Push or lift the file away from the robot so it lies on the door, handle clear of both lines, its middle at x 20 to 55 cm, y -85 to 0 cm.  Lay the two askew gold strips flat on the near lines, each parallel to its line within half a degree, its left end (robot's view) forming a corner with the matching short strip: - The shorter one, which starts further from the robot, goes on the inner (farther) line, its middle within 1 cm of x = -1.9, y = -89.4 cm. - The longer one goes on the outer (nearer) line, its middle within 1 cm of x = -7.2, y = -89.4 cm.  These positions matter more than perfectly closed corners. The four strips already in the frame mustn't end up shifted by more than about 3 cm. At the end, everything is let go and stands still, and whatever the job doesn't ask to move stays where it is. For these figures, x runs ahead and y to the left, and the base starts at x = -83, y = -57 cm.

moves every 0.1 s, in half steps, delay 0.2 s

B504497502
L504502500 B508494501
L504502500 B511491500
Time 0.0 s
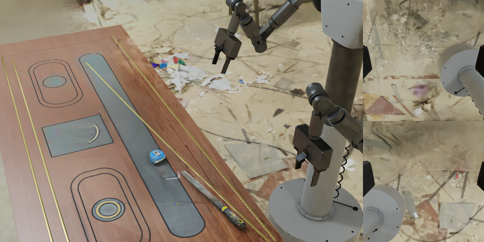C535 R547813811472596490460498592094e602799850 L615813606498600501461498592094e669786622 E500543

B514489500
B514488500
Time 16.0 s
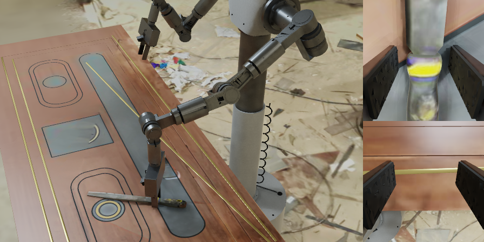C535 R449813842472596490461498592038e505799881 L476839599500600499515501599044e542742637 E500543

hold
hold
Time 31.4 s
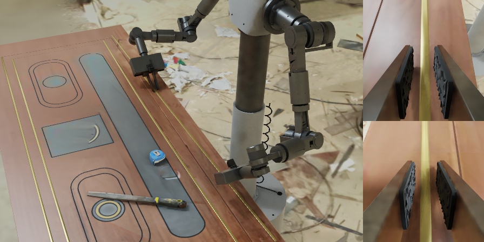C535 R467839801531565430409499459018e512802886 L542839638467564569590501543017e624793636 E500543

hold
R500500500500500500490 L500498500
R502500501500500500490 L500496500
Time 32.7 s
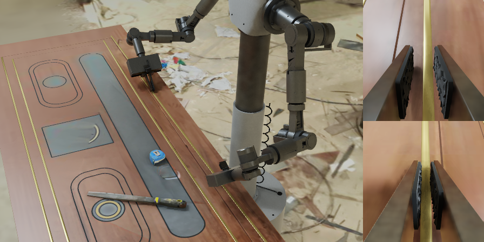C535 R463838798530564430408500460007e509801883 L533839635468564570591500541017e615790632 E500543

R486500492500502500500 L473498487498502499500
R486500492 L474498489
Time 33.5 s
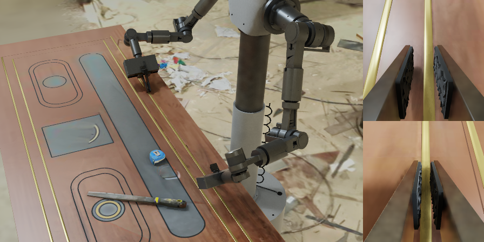C535 R459838796529564429408500461007e506800881 L526838632469565570592500540017e607786628 E500543

R500500500500502500511
R500500500500502500511
hold
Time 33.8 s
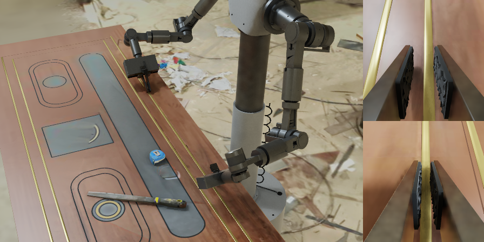C535 R459838796529565429408499462015e506800881 L526838632469565570592500540017e607786628 E500543

hold
hold
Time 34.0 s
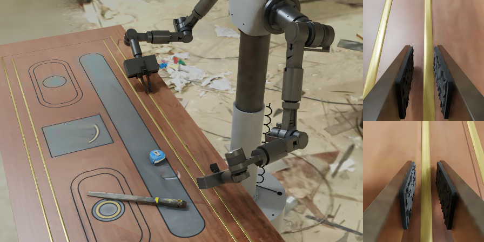C535 R459839796529565429408500462018e506800881 L526838632469565570592500540017e607786628 E500543

hold
R501490498 L500490500
R500482500 L500480500
R500458500 L500458500
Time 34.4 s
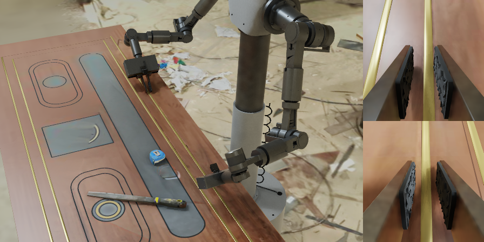C535 R459838795529565429408500462018e506800881 L526838632469565570592500540017e607786628 E500543

R500436500 L500438500
R498430499 L500430500
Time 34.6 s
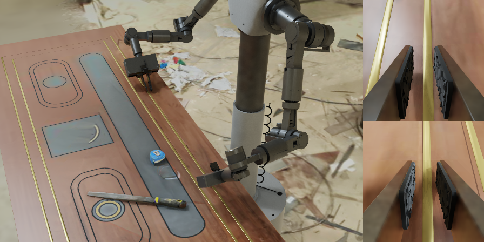C535 R460834795529565430408500462018e506800881 L526834632470565570592500540017e607786628 E500543

R498432499 L500430500
R498452499 L500452500
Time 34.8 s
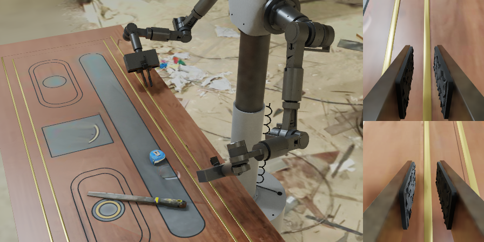C535 R460827795529565430408500462018e504799880 L526826632469565570592500540017e607785626 E500543

R500472500 L498472499
R498486499 L500488500
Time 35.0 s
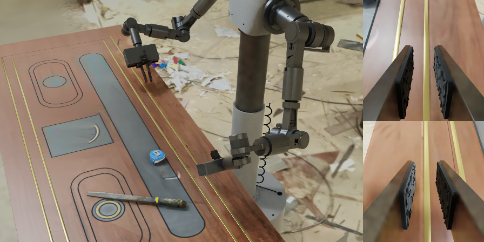C535 R459820795529564429408499462018e502798880 L526820632469565570592501540017e607784626 E500543

R498496499
hold
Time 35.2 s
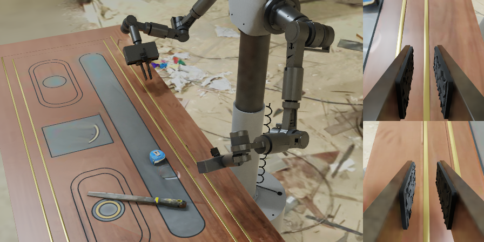C535 R459819795529565429408500462018e501798880 L526819632469565570592501540017e607784625 E500543

hold
hold
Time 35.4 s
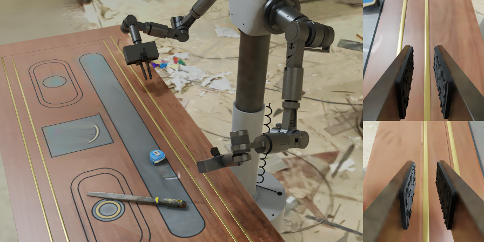C535 R459819795529565429408500462018e501798879 L525819632469565570592501540017e607784625 E500543

hold
hold
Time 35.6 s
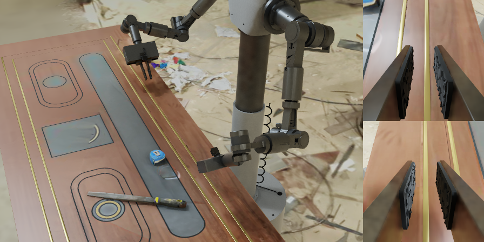C535 R459819795529565429408500462018e501798879 L526819632469565570592501540017e607784625 E500543

hold
hold
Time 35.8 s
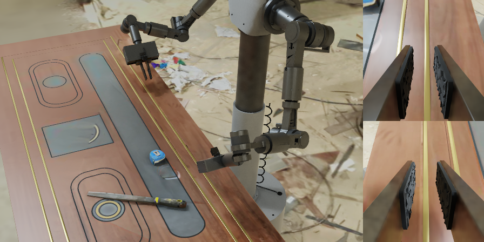C535 R459819795529565429408500462018e501798879 L526819632469565570592501540017e607784625 E500543

hold
hold
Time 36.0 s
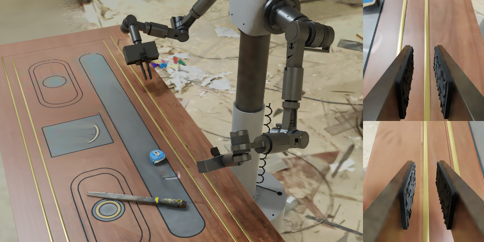C535 R459819795529565429408500462018e501798879 L526819632469565570592500540017e607784625 E500543

hold
hold
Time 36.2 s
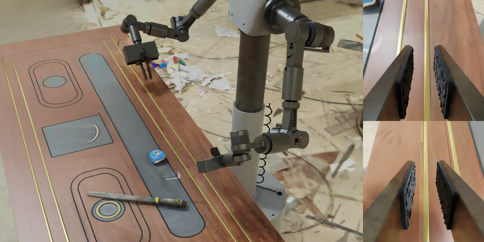C535 R459819795529565429408500462018e501798879 L526819632469565570592500540017e607784625 E500543

hold
hold
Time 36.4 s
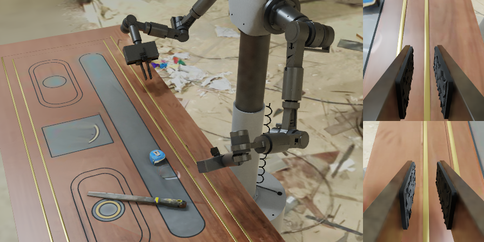C535 R459819795529565429408500462018e501798879 L526819632469565570592500540017e607784625 E500543

done
